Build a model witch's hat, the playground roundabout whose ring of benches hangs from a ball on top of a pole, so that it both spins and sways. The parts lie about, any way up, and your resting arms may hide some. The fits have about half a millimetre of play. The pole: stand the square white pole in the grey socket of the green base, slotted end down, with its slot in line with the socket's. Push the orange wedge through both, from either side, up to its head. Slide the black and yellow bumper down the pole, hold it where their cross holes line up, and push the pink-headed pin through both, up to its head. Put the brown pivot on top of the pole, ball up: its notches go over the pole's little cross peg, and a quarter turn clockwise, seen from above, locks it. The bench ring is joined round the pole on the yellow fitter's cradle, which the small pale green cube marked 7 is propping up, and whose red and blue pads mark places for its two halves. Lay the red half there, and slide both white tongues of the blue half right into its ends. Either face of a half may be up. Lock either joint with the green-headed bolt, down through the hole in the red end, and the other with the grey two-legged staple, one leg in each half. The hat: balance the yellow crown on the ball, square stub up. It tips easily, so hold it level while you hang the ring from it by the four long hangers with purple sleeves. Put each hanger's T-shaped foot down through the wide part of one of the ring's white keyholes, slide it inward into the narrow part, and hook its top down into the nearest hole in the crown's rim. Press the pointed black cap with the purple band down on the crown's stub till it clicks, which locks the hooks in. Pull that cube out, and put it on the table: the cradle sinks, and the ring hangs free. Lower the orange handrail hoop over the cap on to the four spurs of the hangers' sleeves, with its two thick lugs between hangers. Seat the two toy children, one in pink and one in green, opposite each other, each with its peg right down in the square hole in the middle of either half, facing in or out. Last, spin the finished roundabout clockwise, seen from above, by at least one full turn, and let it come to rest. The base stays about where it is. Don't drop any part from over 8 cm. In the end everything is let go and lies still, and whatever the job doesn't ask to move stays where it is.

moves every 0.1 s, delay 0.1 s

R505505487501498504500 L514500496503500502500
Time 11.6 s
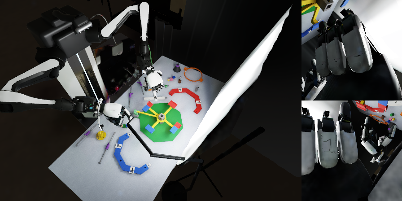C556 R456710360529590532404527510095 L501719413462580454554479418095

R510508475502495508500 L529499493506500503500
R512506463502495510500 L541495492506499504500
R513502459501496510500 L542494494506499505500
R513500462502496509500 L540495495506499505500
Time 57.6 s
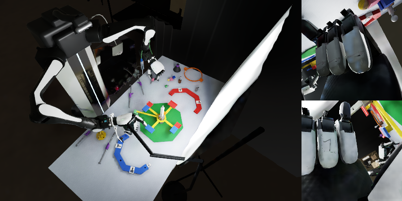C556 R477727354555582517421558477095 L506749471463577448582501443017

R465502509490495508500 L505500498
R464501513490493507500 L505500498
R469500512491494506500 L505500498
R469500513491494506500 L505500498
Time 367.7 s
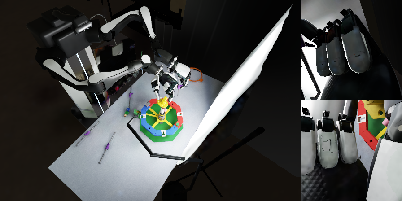C556 R519685380478566428404474505047 L545703414489560420597491480013

R498506493
R498504495500501501500
R499503497
hold
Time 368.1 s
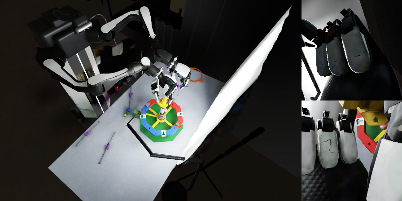C556 R518686378478566428404473505047 L545703414489560420597491480013

R500501500500500500460
R500501500500500500460
R500501500500500500470
R500501501500500500477
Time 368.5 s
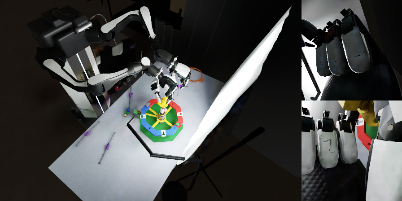C556 R518686378478566428404473506027 L545703414489560420597491480013

R500501501500500500477
R500501500500500500477
hold
hold
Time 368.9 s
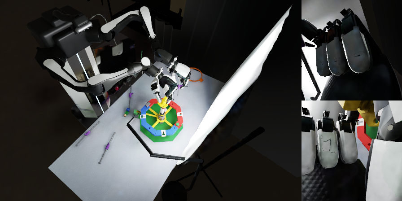C556 R518686378478566428404474506027 L545703414489560420597491480013

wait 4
R500500500501500499490
R500500500501499497490
R500499499502499496490
R499500499502498496490
R500499499502498496490
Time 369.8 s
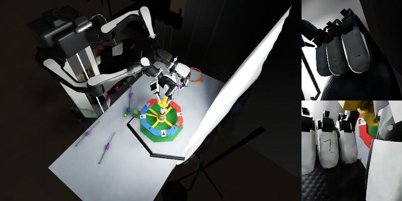C556 R518686378481568429403477505027 L545703414489560420597491480013

R500500499502499497490
R500500498502499497490
R499499499502499496490
R499499499502498496490
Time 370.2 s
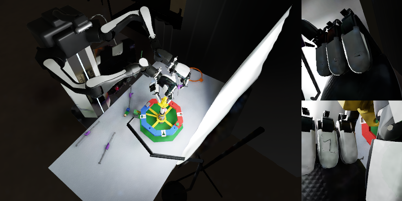C556 R518686378485571431402482503027 L545703414489560420597491480013

R499500499501498496490
R500500499501499496490
R500500499502499497490
R500500499502499497490
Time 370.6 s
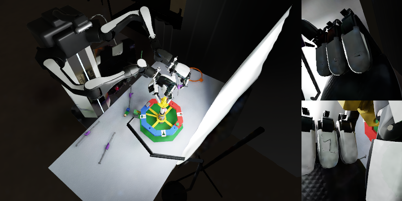C556 R518686378490573432401487501027 L545703414489560420597491480013

R499499499502498496490
R499499499502498496490
R499500499502499496490
R500500498502499496490
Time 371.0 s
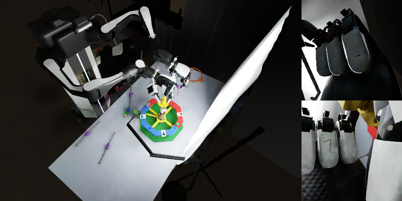C556 R518686378495575434400492499027 L545703414489560420597491480013

R500499499501499497490
R499499499501499497490
R499499499502498496490
R500499499502498496490
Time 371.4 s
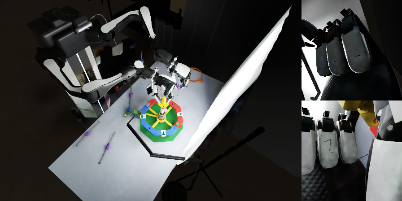C556 R518686378499577436400497498027 L545703414489560420597491480013

R500499498502499496490
hold
hold
hold
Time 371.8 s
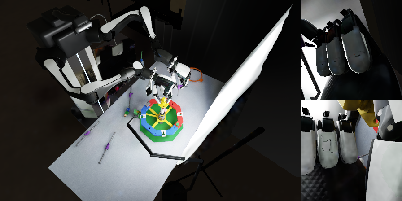C556 R518686377503578437400501497027 L545703414489560420597491480013

hold
R500502500
R500504500
R500504500
R500503500
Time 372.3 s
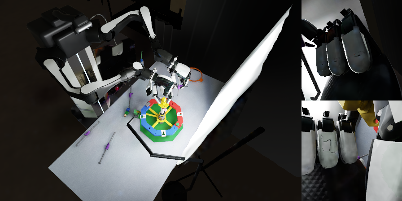C556 R518686377504577437400502496027 L545703414489560420597491480013

hold
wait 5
R500501500500500500521
R500500500500500500521 L500500501
R500500500500500500517
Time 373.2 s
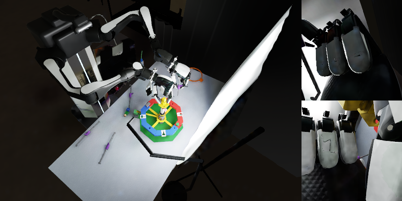C556 R518687377504577437400502496030 L545703414489560420597491480013

R500497500499500500510
R500486509499500500508
R499475518500500500506
R504467509501501501522
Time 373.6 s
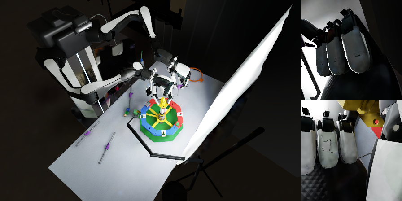C556 R517687378501578437400500497037 L545703414489560420597491480013

R511460497501501503522
R511462480501504505532
R508464468501508506526
R506471469501508505519
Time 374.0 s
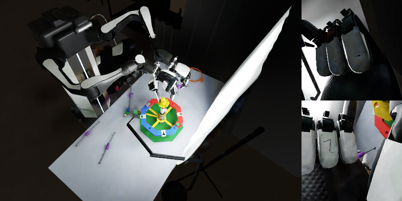C556 R520677377494579439400491498059 L545703414489560420597491480013

R506477471499507504531
R507482474497506505527
R505488485498504503519
R502492495500502500511
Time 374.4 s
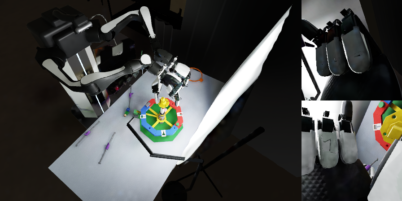C556 R521670365482577438402483507084 L545703414489560420597491480013

R501494501500500499508 L505506490502497496490
R501494502499499499506 L510511480504494491490
R501494501499500499505 L507508466504493488490
R501494500 L500503456504494488490
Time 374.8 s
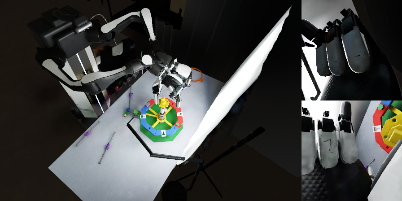C556 R521670365481577439402482508090 L549704412501563422598482487013

R501496500 L496501461503496491490
R500497500 L497507468503494490490
L502514476505491487490
L497506472500493490490
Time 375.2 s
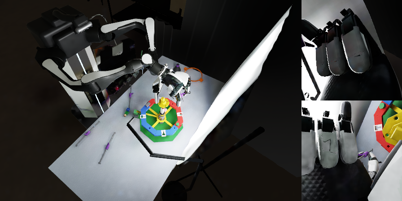C556 R522669365481577439402482508090 L549705400517565426595468494013

L489496464493498495490
L485489460490501497490
L489492472494501498490
L490492479494501500490
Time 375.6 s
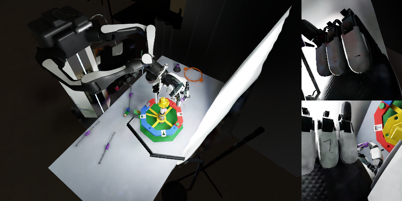C556 R522669365481577439402483508090 L547705389525558423592461501013

L489490481493501501490
L491489483494501500490
L492491486495501500490
L493493488496501500490
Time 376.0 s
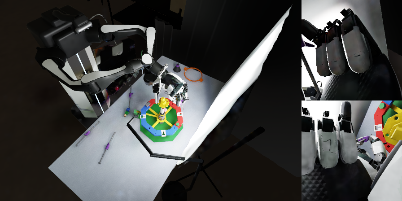C556 R522669365481577439402483508090 L544701384525552418592461503013

L494495490497501500490
L495499493
L496503496
L496505496499500500490
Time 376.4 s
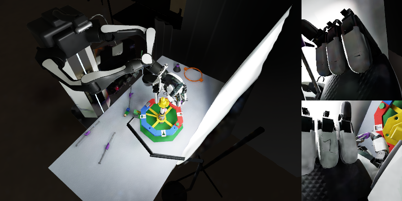C556 R522669365481577439402483508090 L542700381524549416592462504013

L495506496498501500490
L496507496
L497505497
L498502498
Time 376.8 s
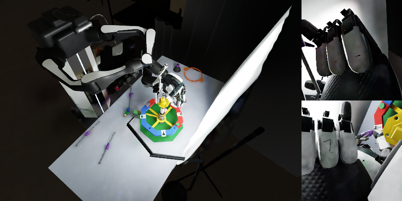C556 R522669365481577439402483508090 L540702380523548415593462504013

hold
hold
hold
L500502498
L501505497501499500490
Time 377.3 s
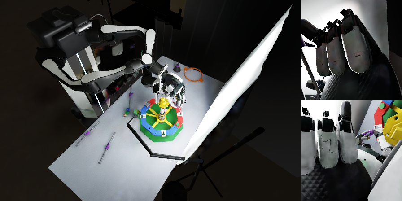C556 R522669365481577439402483508090 L540703379523548415592462504013

L500505497
L499505498
L499507499500500499490
L499509500
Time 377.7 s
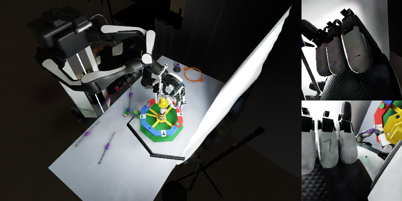C556 R522669365481577439402483508090 L540704378524548416592462504013

L499509500
L499509500
L500508500500500499490
L500504501500501498490
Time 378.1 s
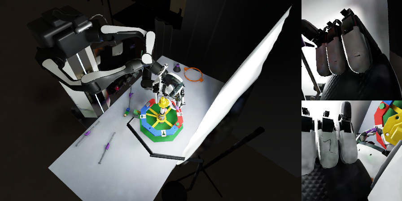C556 R522669365481577439402483508090 L539707378524548415592461504013

L500501503501502498490
L500499502501502497490
L499498501500502497490
L499498502500502498490
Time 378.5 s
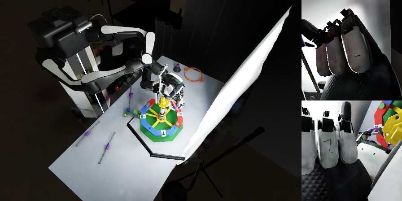C556 R522669365481577439402483508090 L539708378523547415591458501013

L498498502500502498490
L499499502500502498490
L499499501500503498490
L499499501501503497490
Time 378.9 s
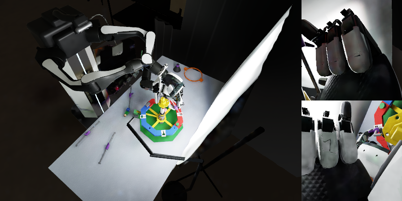C556 R522669365481577439402483508090 L538708379522546414590455499013

L499499502501502497490
L498499501500502498490
L498499501500502498490
L498501500
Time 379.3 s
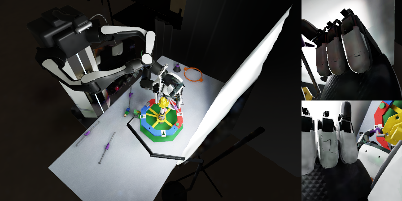C556 R522669365481577439402483508090 L537707379521546414588452496013

L498503499
L499504499
L500504499
L501502500
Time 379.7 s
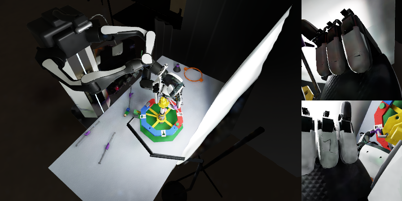C556 R522669365481577439402483508090 L537708379521546414587452495013

hold
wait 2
L500502501
L500503502
L500504501
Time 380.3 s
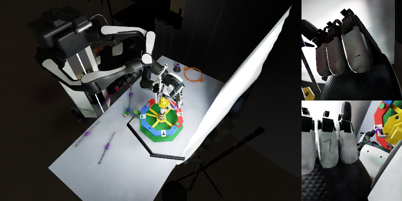C556 R522669365481577439402483508090 L537709379521546414587451495013

L500504501
L500504500
L500504500
L500504500
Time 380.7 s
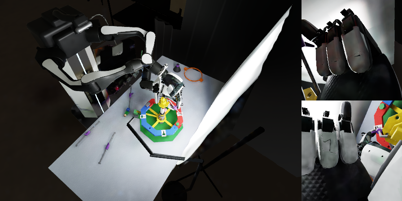C556 R522669365481577439402483508090 L537710379521546414587451495013

L500504499499500500490
L500504499498500500490
L500504499
L500502499
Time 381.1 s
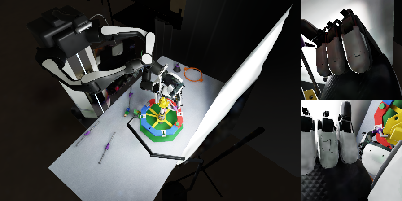C556 R522669365481577439402483508090 L537711379521545413587451496013

hold
hold
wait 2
L500499498501498501491
L499499498
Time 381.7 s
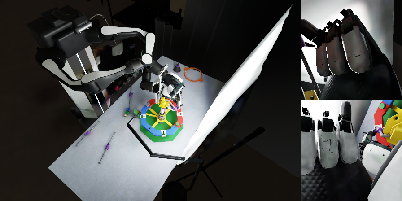C556 R522669365481577439402483508090 L538712379521545413587451496013

L498500497501498501491
hold
L499500498501498501491
hold
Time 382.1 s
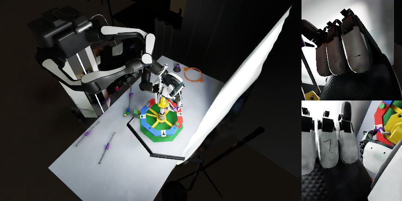C556 R522669365481577439402483508090 L537712379523546414588452497013

hold
hold
hold
hold
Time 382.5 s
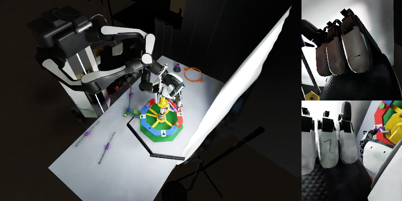C556 R522669365481577439402483508090 L537712378523547415588452498013

hold
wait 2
R495493496500496500500 L500500500500500500523
R489486492500492500500 L500500500500500500523
R483477485501489499500 L500500500500500500515
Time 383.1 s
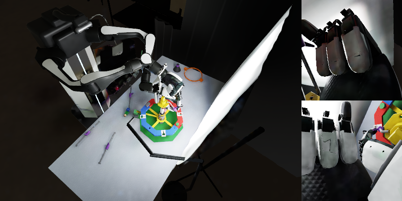C556 R521668366483576438402482504090 L537712378523547415588453498016

R479473480501488499500 L500500500500500500510
R477471477501488498500 L498493513500501499507
R476472477501488498500 L495487527500501499506
R482481481502492499500 L496488524500501499505
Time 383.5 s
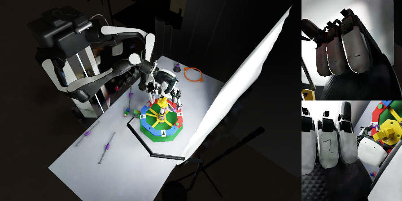C556 R515659362495576436403482486090 L535711379522547414588453497024

R489491487502498499500 L498490523502505495509
R496497492 L493490521503512491509
R499501498 L488491522505515489510
L489491525506515489509
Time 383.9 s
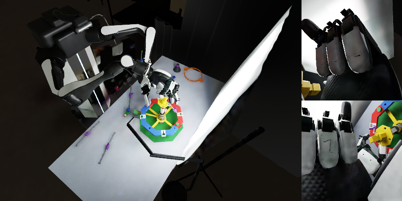C556 R511654357498577437403483482090 L532706387517546413583445487028

L488493523506515489509
L486494522507514488508
L484497520507514488509
L482499517506514488507
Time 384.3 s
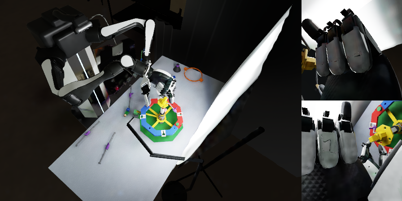C556 R511654357499578437403483482090 L526703394506550413568434467033

L481503515506514488508
L480505513506515488507
L480508511506515487507
L480510510506514487507
